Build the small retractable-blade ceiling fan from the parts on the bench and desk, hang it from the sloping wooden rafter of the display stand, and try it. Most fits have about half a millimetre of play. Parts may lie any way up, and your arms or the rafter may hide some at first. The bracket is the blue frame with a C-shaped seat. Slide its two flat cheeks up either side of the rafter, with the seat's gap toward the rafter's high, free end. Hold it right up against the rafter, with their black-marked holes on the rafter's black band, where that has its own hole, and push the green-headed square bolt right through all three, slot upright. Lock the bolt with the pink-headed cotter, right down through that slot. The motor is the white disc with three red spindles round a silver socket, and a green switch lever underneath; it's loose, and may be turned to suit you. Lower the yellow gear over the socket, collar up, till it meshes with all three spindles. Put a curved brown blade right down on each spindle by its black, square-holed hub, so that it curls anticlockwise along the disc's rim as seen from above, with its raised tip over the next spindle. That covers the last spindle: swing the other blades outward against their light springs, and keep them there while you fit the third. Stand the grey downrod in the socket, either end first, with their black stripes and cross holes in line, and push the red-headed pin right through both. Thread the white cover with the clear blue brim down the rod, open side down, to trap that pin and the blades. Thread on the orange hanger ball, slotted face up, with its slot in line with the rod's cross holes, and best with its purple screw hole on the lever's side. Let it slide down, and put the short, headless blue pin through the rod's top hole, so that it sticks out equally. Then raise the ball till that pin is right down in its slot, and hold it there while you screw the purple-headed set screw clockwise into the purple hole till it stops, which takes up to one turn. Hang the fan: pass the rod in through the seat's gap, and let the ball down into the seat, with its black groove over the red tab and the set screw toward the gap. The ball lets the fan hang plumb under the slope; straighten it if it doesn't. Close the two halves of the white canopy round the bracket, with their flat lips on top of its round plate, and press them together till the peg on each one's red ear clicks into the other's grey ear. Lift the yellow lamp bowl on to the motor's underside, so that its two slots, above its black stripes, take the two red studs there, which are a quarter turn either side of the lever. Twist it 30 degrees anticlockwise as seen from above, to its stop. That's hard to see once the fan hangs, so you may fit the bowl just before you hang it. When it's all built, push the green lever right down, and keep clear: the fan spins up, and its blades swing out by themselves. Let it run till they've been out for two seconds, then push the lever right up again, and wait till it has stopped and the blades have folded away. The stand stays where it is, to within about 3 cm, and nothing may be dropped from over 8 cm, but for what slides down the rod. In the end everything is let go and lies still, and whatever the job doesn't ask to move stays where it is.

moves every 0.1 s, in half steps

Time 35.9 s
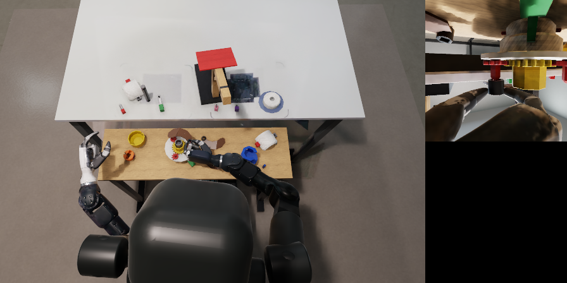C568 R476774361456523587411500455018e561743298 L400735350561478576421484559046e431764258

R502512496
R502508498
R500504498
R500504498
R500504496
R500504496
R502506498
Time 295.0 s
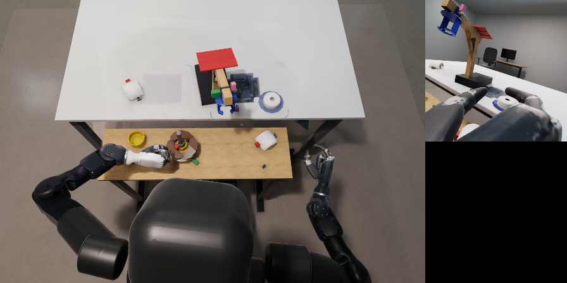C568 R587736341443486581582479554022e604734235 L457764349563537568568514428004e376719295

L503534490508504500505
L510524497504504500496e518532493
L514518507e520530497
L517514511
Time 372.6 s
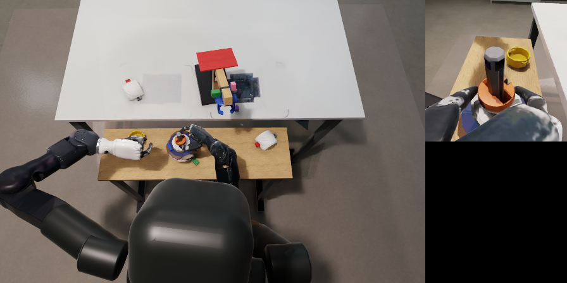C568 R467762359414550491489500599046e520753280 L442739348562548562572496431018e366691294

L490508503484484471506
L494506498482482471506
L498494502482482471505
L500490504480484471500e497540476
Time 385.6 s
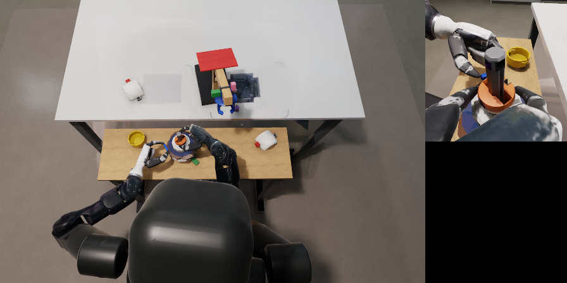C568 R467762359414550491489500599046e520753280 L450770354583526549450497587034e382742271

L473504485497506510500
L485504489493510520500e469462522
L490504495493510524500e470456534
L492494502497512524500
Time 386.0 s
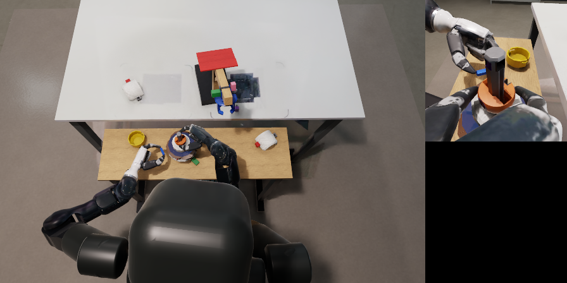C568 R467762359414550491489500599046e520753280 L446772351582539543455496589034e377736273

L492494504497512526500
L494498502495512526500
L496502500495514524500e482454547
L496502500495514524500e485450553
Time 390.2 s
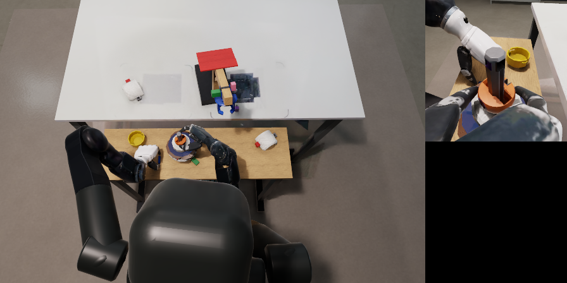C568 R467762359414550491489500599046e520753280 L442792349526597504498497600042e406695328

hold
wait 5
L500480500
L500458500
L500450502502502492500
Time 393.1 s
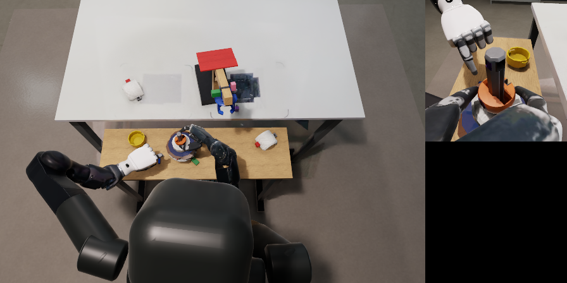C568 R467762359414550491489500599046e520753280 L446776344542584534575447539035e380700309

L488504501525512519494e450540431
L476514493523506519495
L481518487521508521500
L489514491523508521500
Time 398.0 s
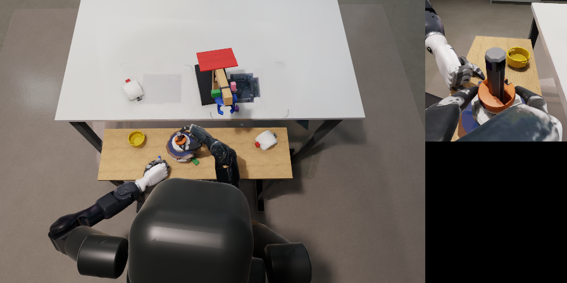C568 R467762359414550491489500599046e520753280 L443793347498550587600501502017e381741269

L500502500500500500475
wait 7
L500490500
L500480500
L500474500
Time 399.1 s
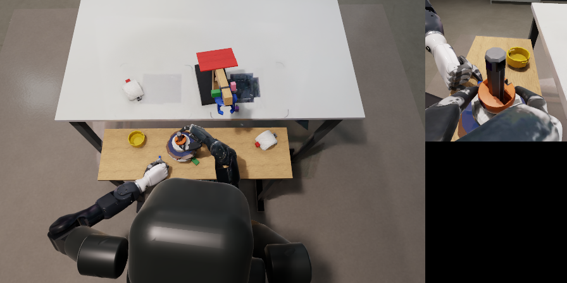C568 R467762359414550491489500599046e520753280 L444791346498550587600501501007e381741269

L496472502
L496480502e495498490
L494490502e499502490
hold
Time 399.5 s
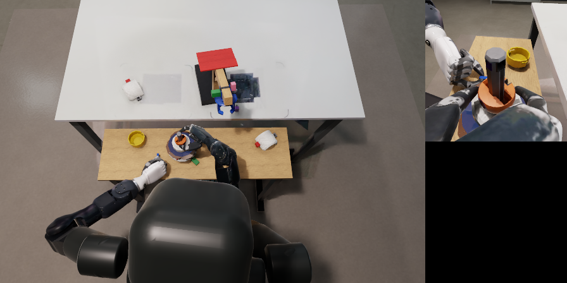C568 R467762359414550491489500599046e520753280 L442788348497549587600502503007e380740268

L504502496
L504500496
L504500498
hold
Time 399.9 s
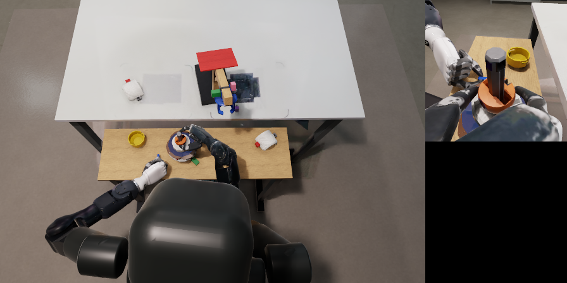C568 R467762359414550491489500599046e520753280 L443788347497549587600501502007e379740268

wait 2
L502498500500514500498
L506494500500530500498
L498492504502536502498
L493488512504534502498
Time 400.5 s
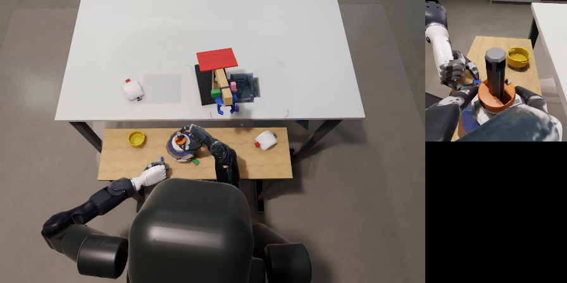C568 R467762359414550491489500599046e520753280 L446788344517550585598500481007e378737271

L495488512504534502498
L497490510504534502498e497486528
L501488510504534500498e503492528
L503490510504534500498
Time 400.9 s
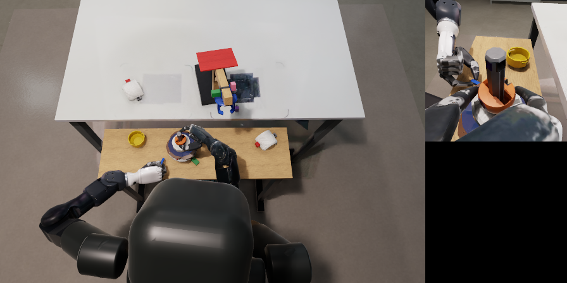C568 R467762359414550491489500599046e520753280 L446788342538550578590500456007e377734276

L503492512504520500498
L505490514504520500498
L508494502502532500498
L506492506502536500498
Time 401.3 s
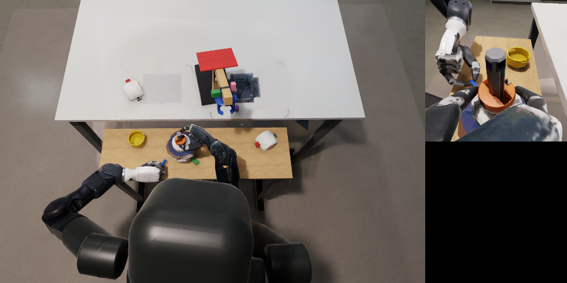C568 R467762359414550491489500599046e520753280 L447787341553550568579499439007e378733282

L507488514504536500498
L505488516504520500498
L505490518504504500498
L503494510
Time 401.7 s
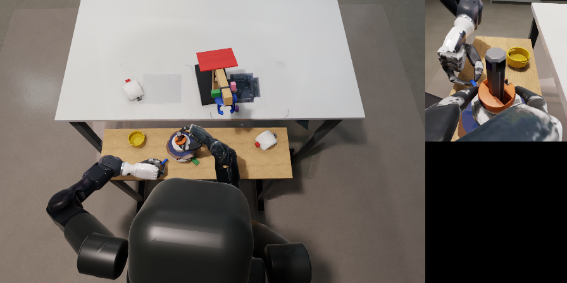C568 R467762359414550491489500599046e520753280 L448786342561550562571500430007e381732287

L500498506
L500498506
L500496506
L500496504
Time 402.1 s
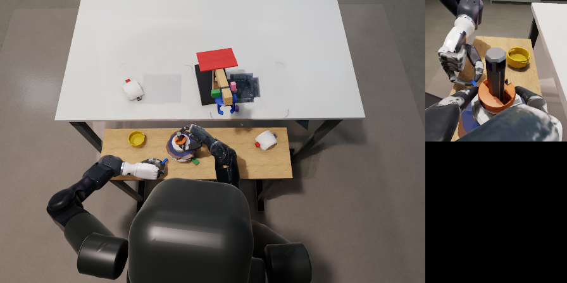C568 R467762359414550491489500599046e520753280 L448786342561549562571500430007e380731288

hold
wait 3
L502454500
L506406498
L497378490
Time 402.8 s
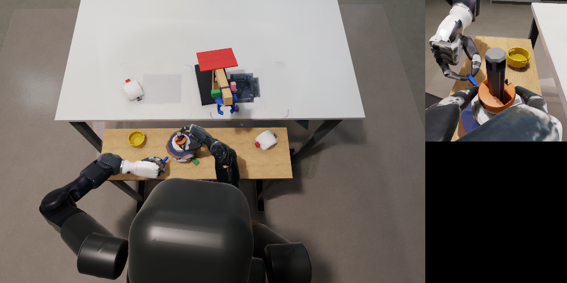C568 R467762359414550491489500599046e520753280 L450776341561550562572499430007e376726287

L487374487
L492378492
L502378504e463414512
L521412525506500504498e490442533
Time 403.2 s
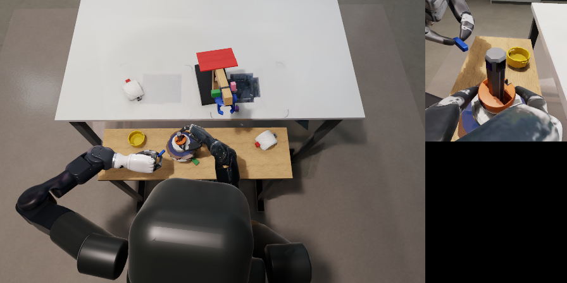C568 R467762359414550491489500599046e520753280 L451754341561549562572499431007e369714288

L530448534506502504498
L534474532
L534480528
L527486523
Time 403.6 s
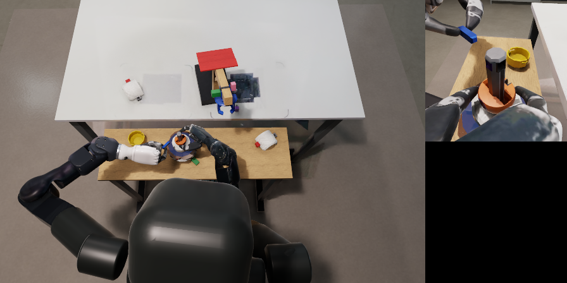C568 R467762359414550491489500599046e520753280 L456748347561549563571501430007e371711294

L519490515e511486525
L515496511e509484524
L511496515
L511494517
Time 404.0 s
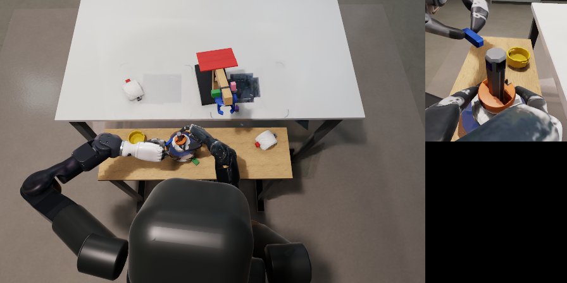C568 R467762359414550491489500599046e520753280 L458748349561549563571501430007e373709297

L513496513
L515500511
L513500511
L510500507e507490514
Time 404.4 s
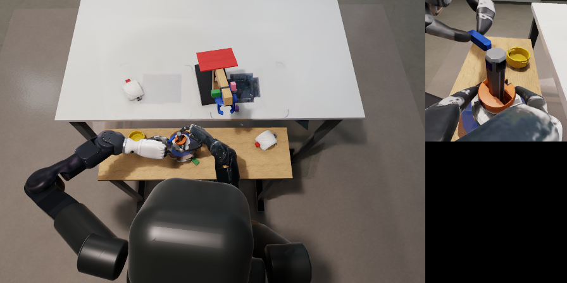C568 R467762359414550491489500599046e520753280 L461747351561548563571501430007e374709300

L504500502e503488510
hold
L500496502
hold
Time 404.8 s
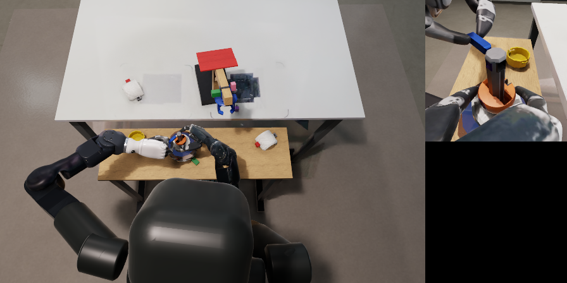C568 R467762359414550491489500599046e520753280 L461747351561549562571501430007e375708301

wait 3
L502500504
L504500506
L508500506
L510500505
L508500506
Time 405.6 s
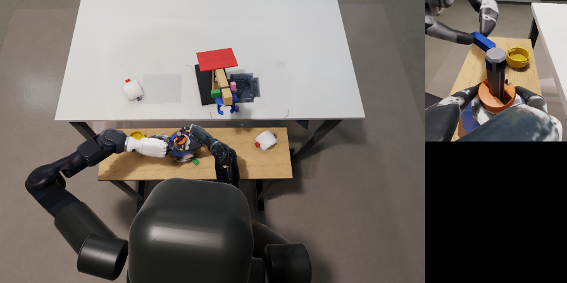C568 R467762359414550491489500599046e520753280 L462747353561548563571501430007e376708302

L506502506
L506502504e505490512
L506502504e505488512
L506498506
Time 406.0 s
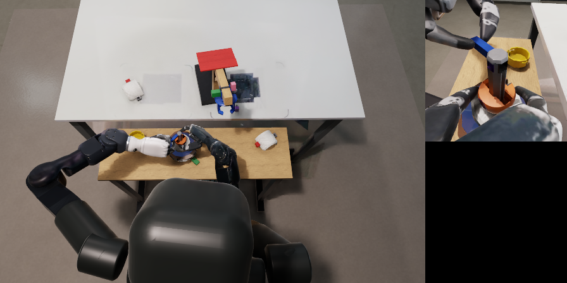C568 R467762359414550491489499599046e520753280 L463748353561549562571500430007e376707303

L506496508
L507496510
L509498512
L509498510
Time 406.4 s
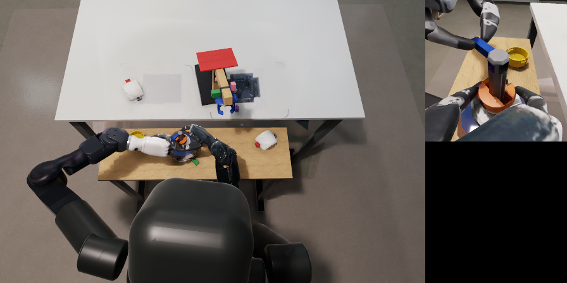C568 R467762359414550492490499600046e520753280 L464747353561549562571500429007e377707304

L504498508
R498502498 L502498506
R498502498 L502498506
R498502498 L502500506
L502498506
R498502498 L502498506
R498502496 L502498504
R498502496 L500498504
R498502496 L500498504
R498502496 L500500504
R498500498
R498500498
hold
R498500496
R498500498
hold
L502498506
L504498508
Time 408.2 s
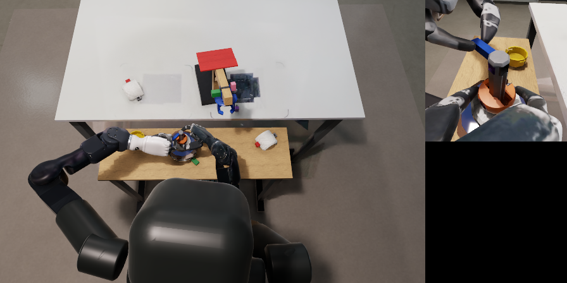C568 R468762359414550492491499600046e520753280 L464747354561549562571500429007e378707305

L507498510
R496502496 L507498512
R496502496 L505498510
R494502496 L502500508
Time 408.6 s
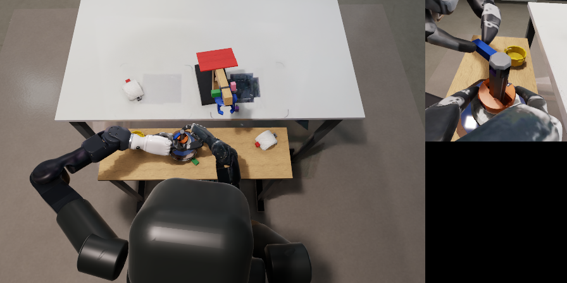C568 R468762360414550493491498600046e521753280 L465747354562549561571500429007e378707305

R494502494 L500500506
R494502494 L498500506
R494502494 L500500506
R494502494 L500500506
R494502494 L498500506
R494502494 L498500506
R494502494 L500500506
R494502494 L500500506
R494502494 L498500506
R494502494 L498500506
R494502494 L500500506
R494502494 L505500510
R494502494 L507500516
R494502494 L507500514
R492504492 L503500512
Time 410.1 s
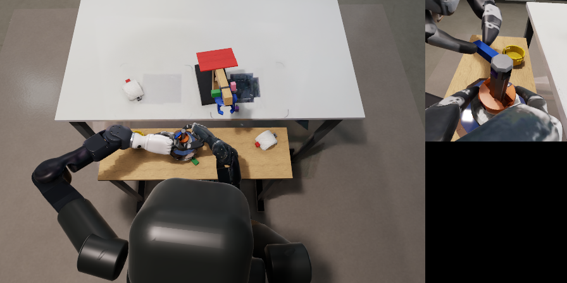C568 R469762360414550494492498600045e521753280 L466747355562549561570500429007e379708306

R489504491 L500500508
R489502491 L498500508
R489504491 L498500508
R487504491 L498500508
R489504491 L498500508
R489502491 L498500508
R487504491 L498500508
R487504491 L498500508
R489502491 L498500508
R489502491 L498500508
R489504491 L498500508
R487504491 L498500508
R487504491 L492500502
R489502491 L488500495
R489504491 L483500491
R492502492 L483500491
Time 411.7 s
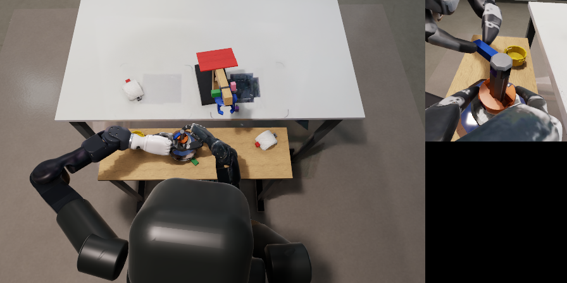C568 R468762360414551493491498600045e521753280 L465747354561550561571500429007e378707305

R494502496 L485500491
L485500489
L487498489
L487498487
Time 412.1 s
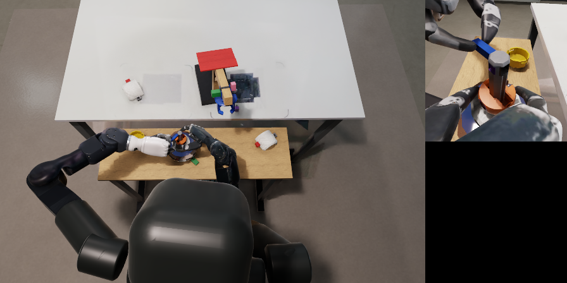C568 R467762359414550491489499599045e520753280 L463747353561550562571500430007e377707304

R504500502 L489498491
R506502504 L494500492e494490498
R506502504 L498502494
R506500504 L498502492
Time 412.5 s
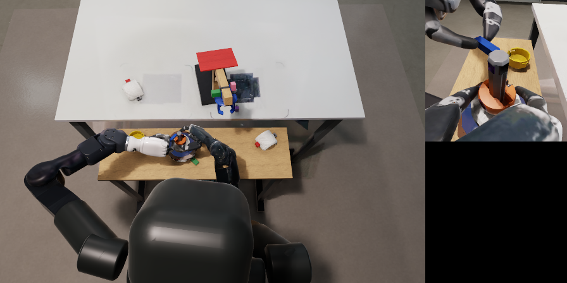C568 R466762359414550491489499599045e520753280 L462747353560549563572501431007e376706303

R504500504 L500498494
R504500504 L500500492
R504500504 L500500494
L500502496
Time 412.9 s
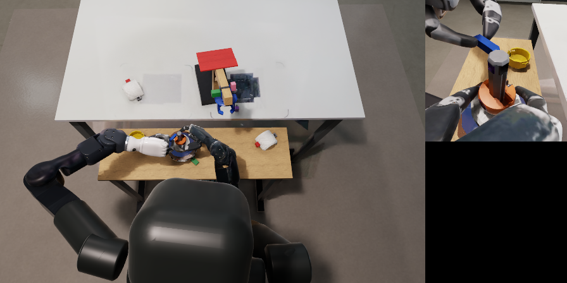C568 R466762359414550491489499599045e520753280 L462747353560549563572501430007e376705303

L500502496
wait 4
L500500498500502502498
L502500498
L502500496500502504498
L502500494
L504502500
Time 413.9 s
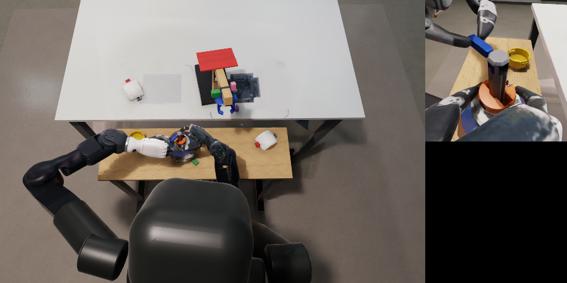C568 R466762359414550491489499599045e520753280 L462747352561549562571501429007e375705303

L506504508
L506502508
L504502504
L500502504
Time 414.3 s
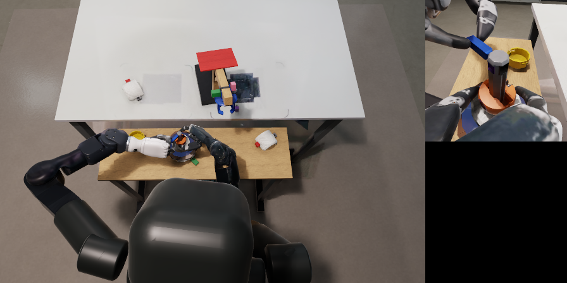C568 R466762359414550491489499599045e520753280 L463747352561549562570501429007e376705304

L500504504
L500504502
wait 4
L500500502
L502500504
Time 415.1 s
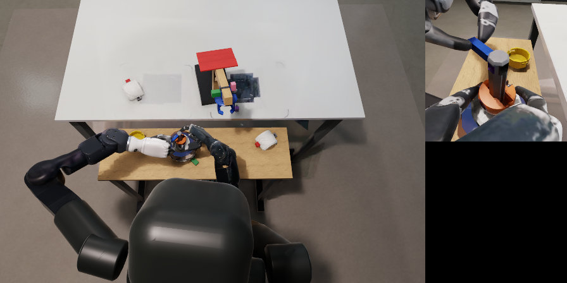C568 R466762359414550491489499599045e520753280 L463747352561550562571502429007e376705304

L502500506
L504500506
L504498504
L504498504
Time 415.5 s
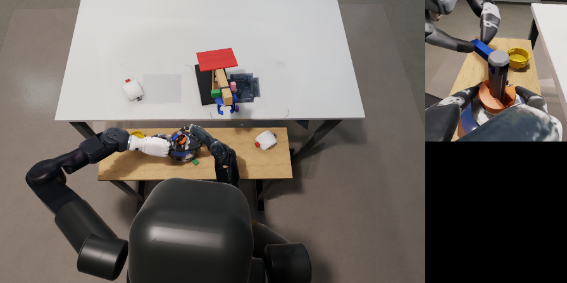C568 R467762359414550491489499599045e520753280 L464747353561550562571502429007e377705305

L504498502
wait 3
L502498504
L504498506
L506498508
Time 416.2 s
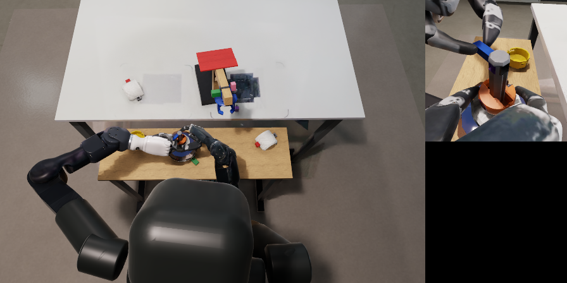C568 R467762359414550491489499599045e520753280 L465747354560550562571502429007e378706305

L508498508
L508498508
L506498508
L504498504
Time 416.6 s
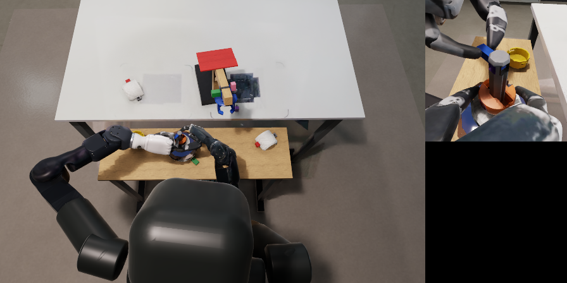C568 R467762359414550491489499599045e520753280 L466747355560550562571502429007e379706307

hold
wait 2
L500498500498500500514
L500500500498500500514
L500500500500500500508
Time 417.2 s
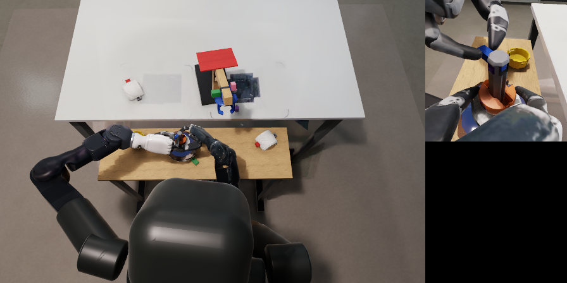C568 R467762359414550491489499599045e520753280 L466747355560550562571502429009e379706307

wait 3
L498500496
L496500494
L494500494
L492500494
L494502496500500500487
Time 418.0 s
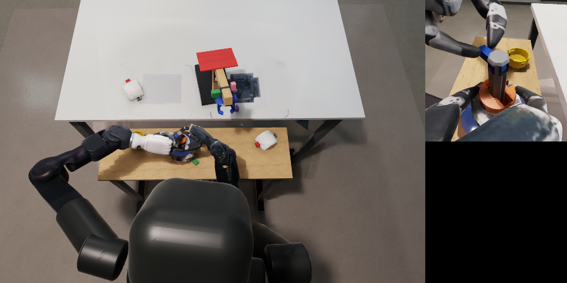C568 R467762359414550491489499599045e520753280 L465747355560550562571502429009e379705306

L496502498500500500487
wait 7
L500500502
L502500504
L504500504
L506500504
L508500506
L508500508
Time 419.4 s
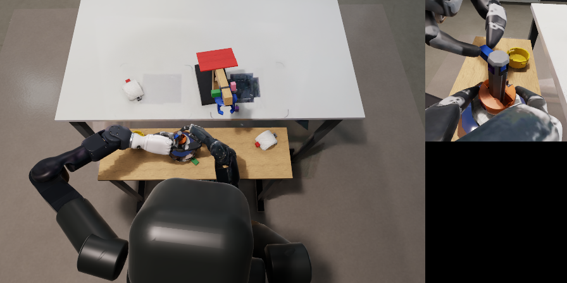C568 R467762359414550491489499599045e520753280 L466747355561550562571502429008e379706306

L506500506
L504500504
L504500504
L504500504
L504500502
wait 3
L502500500500500500522
L502500500500500500522
